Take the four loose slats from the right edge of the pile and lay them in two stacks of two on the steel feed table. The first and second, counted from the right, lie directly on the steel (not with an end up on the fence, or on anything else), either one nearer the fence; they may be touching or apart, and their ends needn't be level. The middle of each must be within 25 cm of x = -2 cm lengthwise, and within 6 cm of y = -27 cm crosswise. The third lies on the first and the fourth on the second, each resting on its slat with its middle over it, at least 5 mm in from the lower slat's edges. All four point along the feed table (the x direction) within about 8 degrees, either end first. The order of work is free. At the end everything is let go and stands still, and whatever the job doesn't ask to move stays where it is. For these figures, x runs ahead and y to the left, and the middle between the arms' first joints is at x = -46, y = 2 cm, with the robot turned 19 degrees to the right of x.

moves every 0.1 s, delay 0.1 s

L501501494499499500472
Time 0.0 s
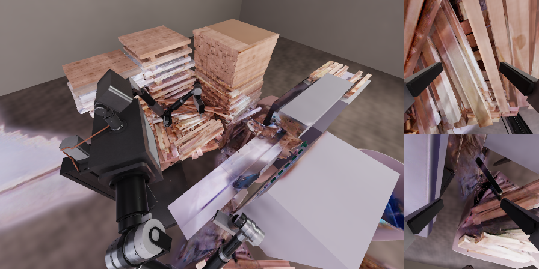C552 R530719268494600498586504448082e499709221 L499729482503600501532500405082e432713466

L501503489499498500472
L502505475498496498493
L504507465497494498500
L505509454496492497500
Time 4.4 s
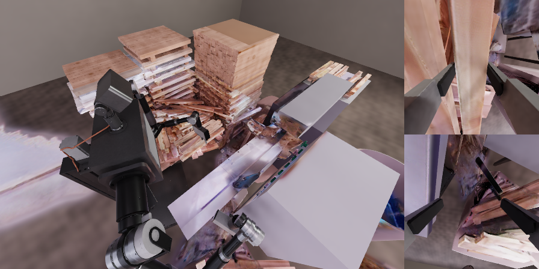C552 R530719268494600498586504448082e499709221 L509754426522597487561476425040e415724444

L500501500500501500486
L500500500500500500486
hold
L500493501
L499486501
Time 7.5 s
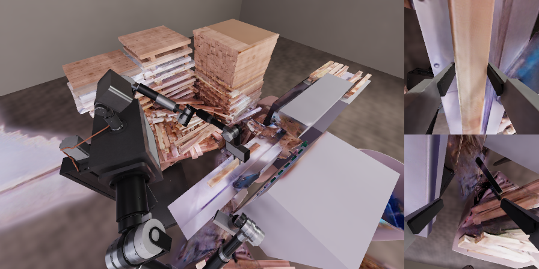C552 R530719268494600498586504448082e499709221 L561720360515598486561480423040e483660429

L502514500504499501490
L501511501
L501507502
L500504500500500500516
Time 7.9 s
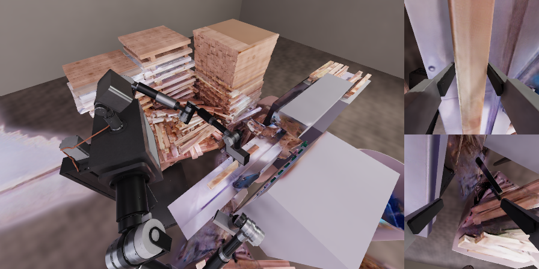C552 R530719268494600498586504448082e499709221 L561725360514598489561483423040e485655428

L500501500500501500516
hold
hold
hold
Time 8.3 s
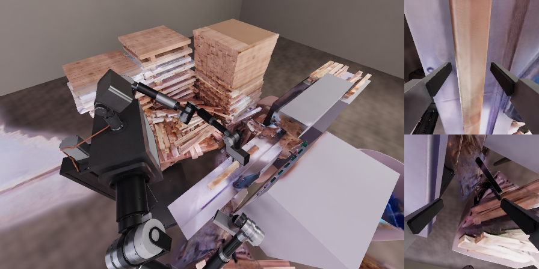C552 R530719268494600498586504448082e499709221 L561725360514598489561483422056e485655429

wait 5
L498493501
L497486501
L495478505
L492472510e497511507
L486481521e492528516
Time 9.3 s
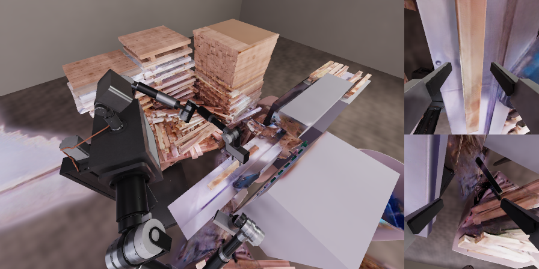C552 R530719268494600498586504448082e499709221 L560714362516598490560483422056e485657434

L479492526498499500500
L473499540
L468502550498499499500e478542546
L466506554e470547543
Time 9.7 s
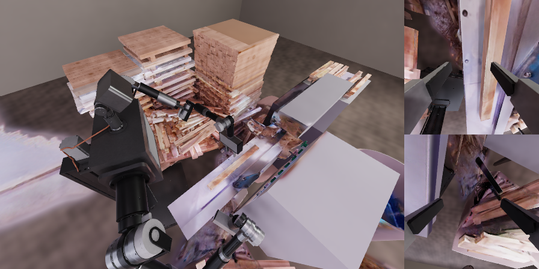C552 R530719268494600498586504448082e499709221 L548712379516598488561481423056e479669448

L464509552
L465512552498499500500
L466515553e459539536
L465520552499499499500e454541530
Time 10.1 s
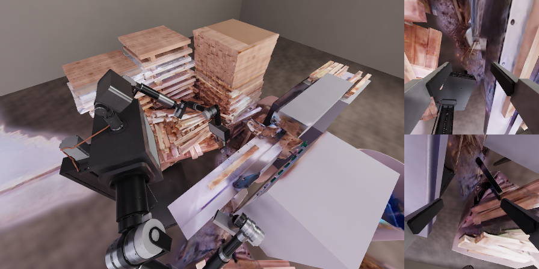C552 R530719268494600498586504448082e499709221 L533717403517598487561479424056e465685467

L465524548497498499500
L465529549
L466531549499499499500
L467533547e442522530
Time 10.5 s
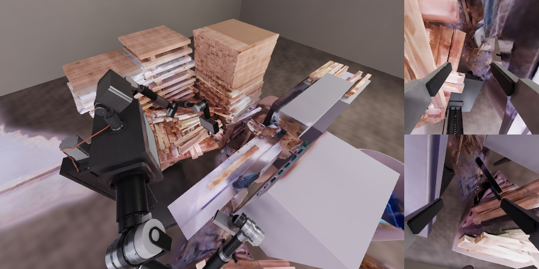C552 R530719268494600498586504448082e499709221 L519728423519597484562475425056e444697482

L467533546499499500500e442519525
L473532536
L479532530
L487525518
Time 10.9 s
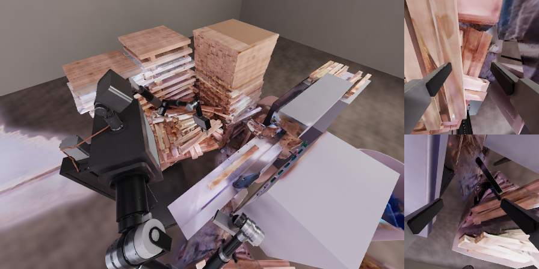C552 R530719268494600498586504448082e499709221 L509741439520596482562473426056e424703492

L492518510499499500500
L497509504
L498502502
L500500500
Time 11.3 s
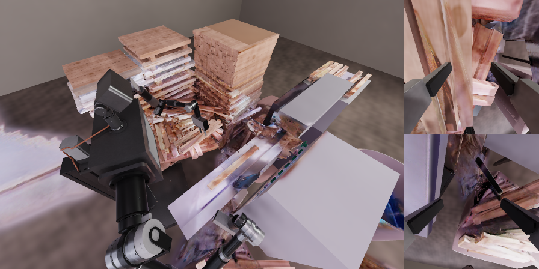C552 R530719268494600498586504448082e499709221 L507746441521596482562473427056e417705494

hold
L500507500
L501514500499498500500
L501515499
L501513498
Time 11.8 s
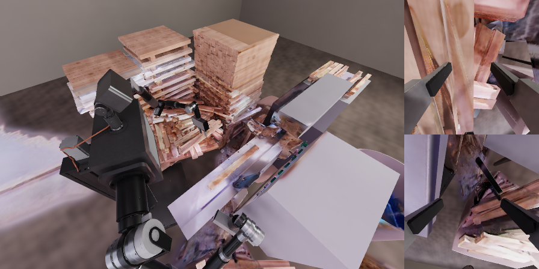C552 R530719268494600498586504448082e499709221 L507750442521596482564472428056e416705494

L501507499
hold
L498501502
L495502505
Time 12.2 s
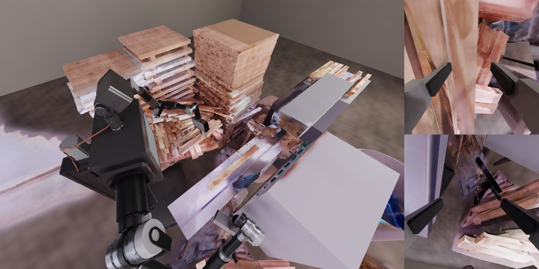C552 R530719268494600498586504448082e499709221 L507752442521596482564472428056e415706494

L494503507
L494503506
L497502504
hold
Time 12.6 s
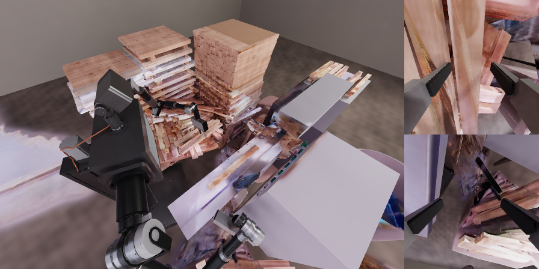C552 R530719268494600498586504448082e499709221 L506752443522596481564472428055e413706494

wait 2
L501505499
L502509498
L503511497
L504511496
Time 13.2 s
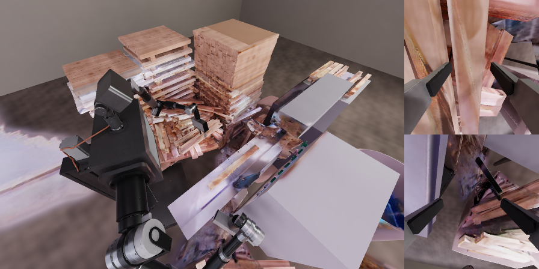C552 R530719268494600498586504448082e499709221 L507755443522596481564472428055e413706494

L501506499501500500473
L498502502500500500473
L498501501500500500487
L499501501500500500487
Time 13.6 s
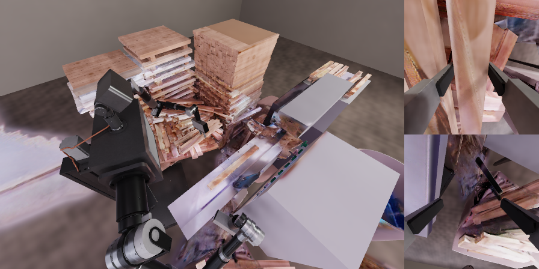C552 R530719268494600498586504448082e499709221 L507757443522596482564472428042e413707493

L500500500500501500487
hold
hold
L499492500
L499484500
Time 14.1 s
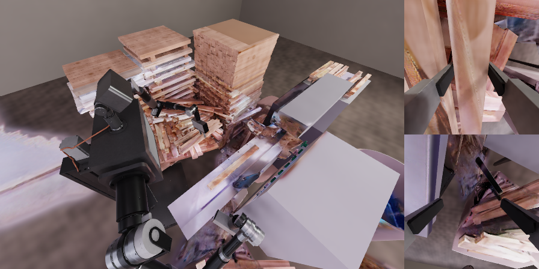C552 R530719268494600498586504448082e499709221 L506757443521596482564473428042e413706494

L503470497
L505457495
L515453481502500501490
L524454468503500502490
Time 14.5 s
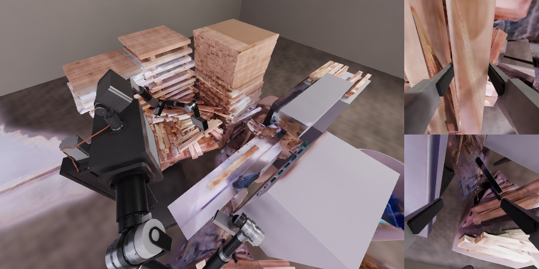C552 R530719268494600498586504448082e499709221 L507742441518597485565477428042e423703491

L530454458502501501490
L532456455503502501490e564486459
L534461451503502501490e562483451
L535465447503501502490
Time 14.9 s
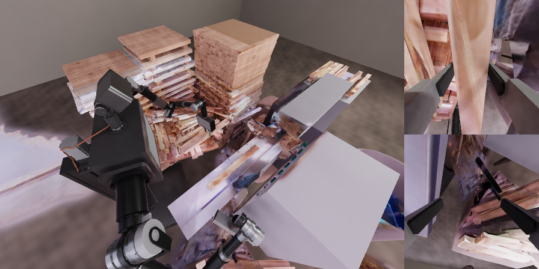C552 R530719268494600498586504448082e499709221 L519724421515598488564482425042e448697476

L536473445504501502490
L538479444504502502490
L538487444503502503490e539471443
L538492443503501502490e534469442
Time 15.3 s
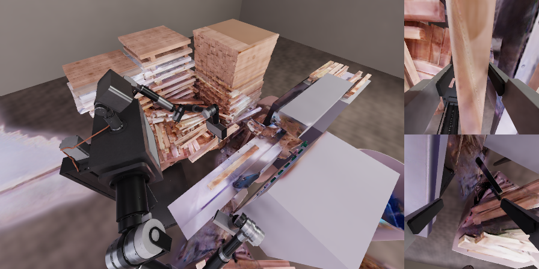C552 R530719268494600498586504448082e499709221 L535717398510599494563489423042e469685454

L532497448503501502490
L528500456503501502490
L520500470
L512499481502501501490
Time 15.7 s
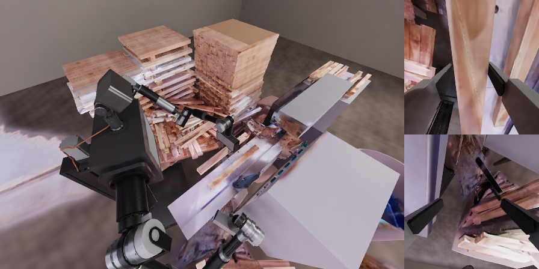C552 R530719268494600498586504448082e499709221 L547717378507600497562493422042e478674436

L506499491
L501498498e503495502
Le501497505
hold
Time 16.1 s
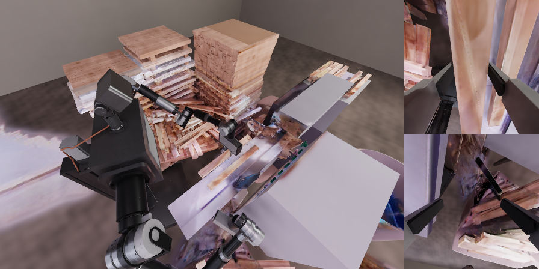C552 R530719268494600498586504448082e499709221 L548717376506600498561495421042e480670432

hold
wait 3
L504503496
L507506491501500501490
L509511488502500502490
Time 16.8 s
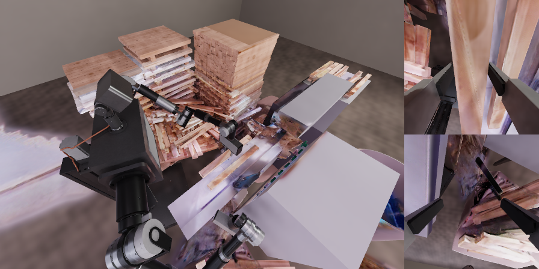C552 R530719268494600498586504448082e499709221 L550718375505600499562496422042e481667431

L510514486503500502490
L507514493
L505512501
L502510499
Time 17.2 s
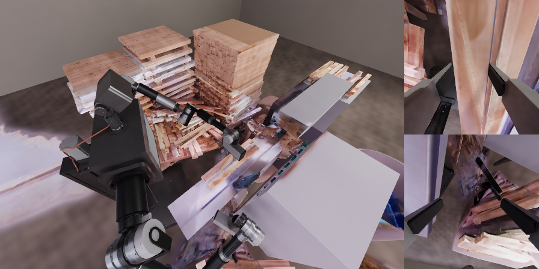C552 R530719268494600498586504448082e499709221 L553725371504600502562499422042e484659428

L502508497
L502503498500500499514
L501500501500500499505
L500500500500500500494
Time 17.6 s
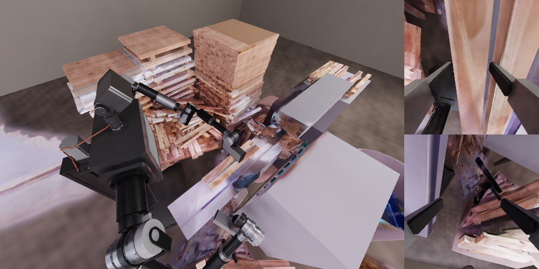C552 R530719268494600498586504448082e499709221 L553726369505600501562498422049e484658428

hold
hold
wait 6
L500492500
L499485500
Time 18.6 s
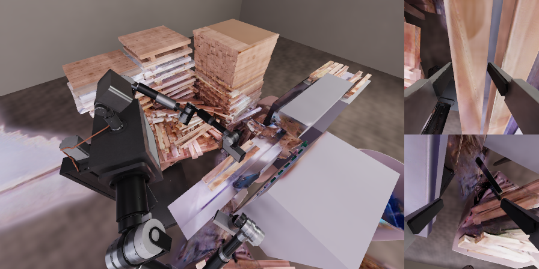C552 R530719268494600498586504448082e499709221 L553726370504600502562499422046e484657429

L497477504
L494471508
L488482521500499501536e493523515
L481494533500499501536e488537523
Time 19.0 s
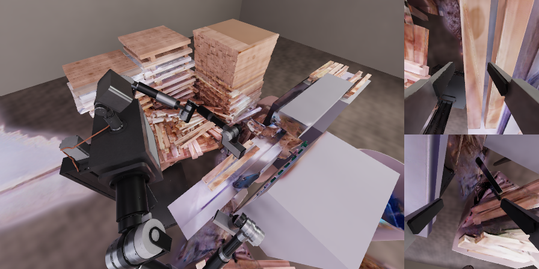C552 R530719268494600498586504448082e499709221 L551715373505600502562499421059e485657433

L471504542498499502509
L467506554
L466511558500499502500
L465514557e469541539
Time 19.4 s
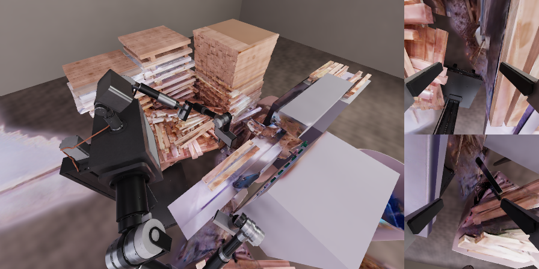C552 R530719268494600498586504448082e499709221 L537716396502600502563500422082e476674452

L464518556500498502500e463545533
L463522553499498502500
L464524554499499502500
L464527553
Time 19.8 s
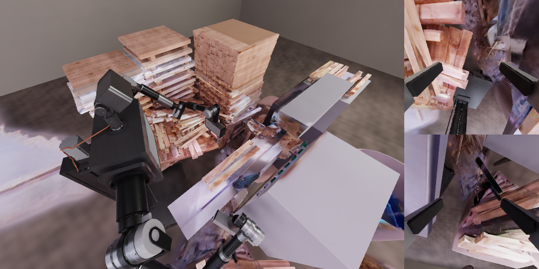C552 R530719268494600498586504448082e499709221 L522724420500600501564501423082e461688470

L464528552500499502500e453528531
L463529553e451526528
L464529550500498502500
L464529550500498502500
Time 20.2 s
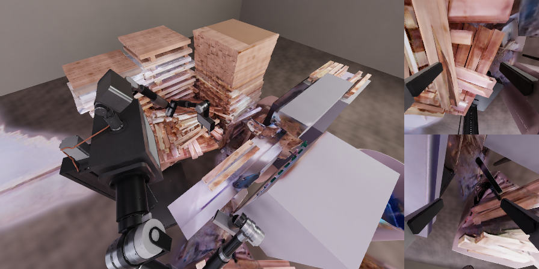C552 R530719268494600498586504448082e499709221 L507736443497600501565503424082e441698485

L470529541
L474530534
L482523522
L489517513e484505502
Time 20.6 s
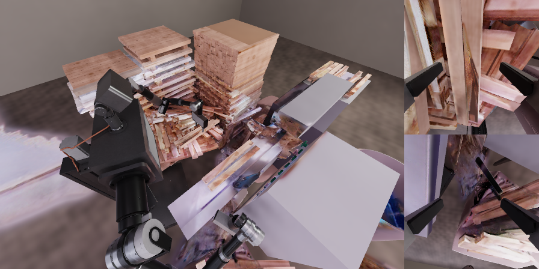C552 R530719268494600498586504448082e499709221 L496749458496600501565503424082e426700495

L496508505e494504498
L498502501
hold
hold
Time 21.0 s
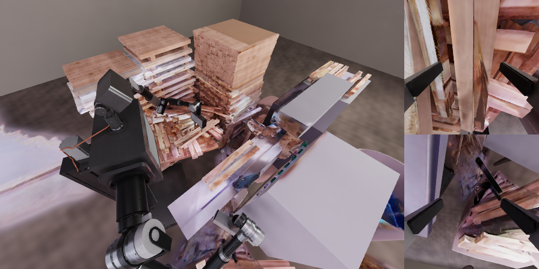C552 R530719268494600498586504448082e499709221 L496750459497600501565503424082e422702496

hold
L500503500499500500500
L500507500498499498500
L500510500
L498512500499500500500
L499512500
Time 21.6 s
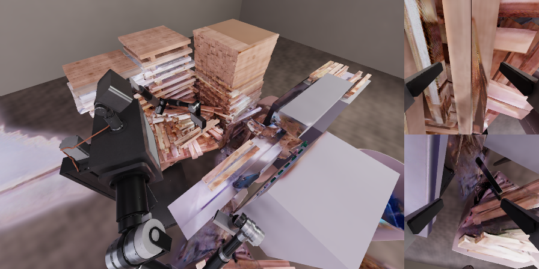C552 R530719268494600498586504448082e499709221 L496753458499600499566500425082e420702496

L499512501
L499512500
L499512499
L500511499
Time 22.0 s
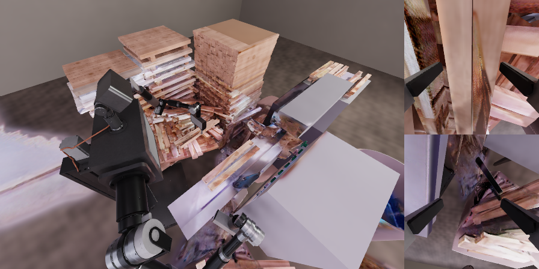C552 R530719268494600498586504448082e499709221 L496759458499600498566499425082e418703495

L500511500
L499506500
hold
hold
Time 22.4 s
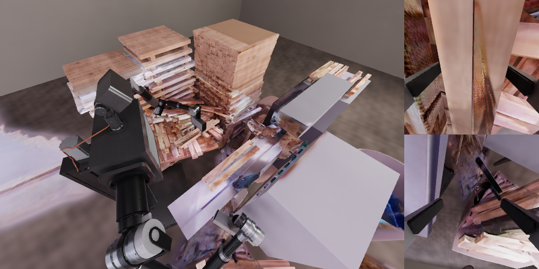C552 R530719268494600498586504448082e499709221 L496762459499600498566500425082e417704495

hold
L502499498498500498500
L503498497496500496500
L503497496495500495500
L504496495494500495500
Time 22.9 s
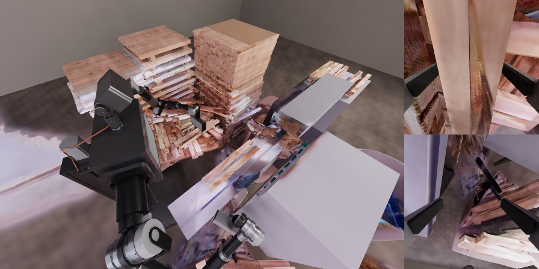C552 R530719268494600498586504448082e499709221 L497761457504600494566493425082e414704496

L504496496494500495500
L503497498496500496500
L500499499498500498475
L500500499499501500475
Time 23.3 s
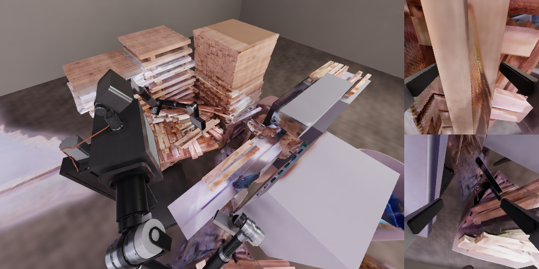C552 R530719268494600498586504448082e499709221 L498760456509599487565485426072e410705497

L500500500500501500487
L500500501500500500486
L500500500500500500486
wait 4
L500493500
L500485499
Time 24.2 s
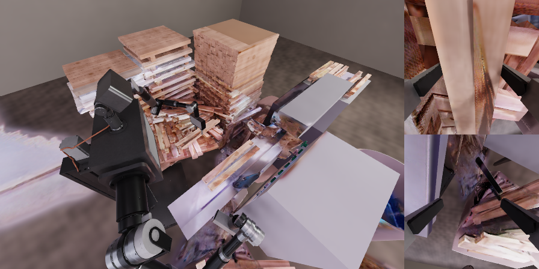C552 R530719268494600498586504448082e499709221 L497759456508599487565485425072e411704497

L503471497
L505460494
L514455481501501499490
L522453470
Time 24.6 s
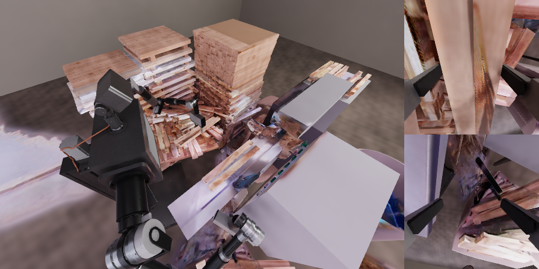C552 R530719268494600498586504448082e499709221 L499744452507599488565486425072e420702495

L527452462501501499490
L528453459e558492467
L530456455501501499490e557490461
L531459452501501499490
